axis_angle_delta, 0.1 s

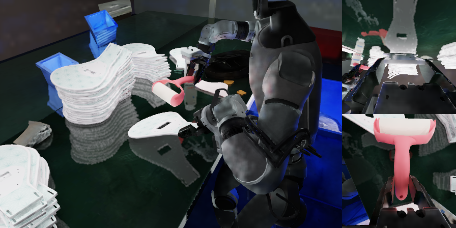R 218 -239 102, 31 37 -88, 76 -65 -1, 27. L 195 39 92, 59 -41 -70, 55 83 -3, 69. Camera 146 632 521, 14 -83 -54, -99 -17 0

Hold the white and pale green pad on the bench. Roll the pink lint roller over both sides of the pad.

right position: 0.8 2.5 -1.5; rotation: -0.05 0.21 0.98 4.1; gripper: 1.6
left position: -0.3 0.9 -3.1; rotation: 0.70 0.70 0.12 7.9; gripper: 2.8
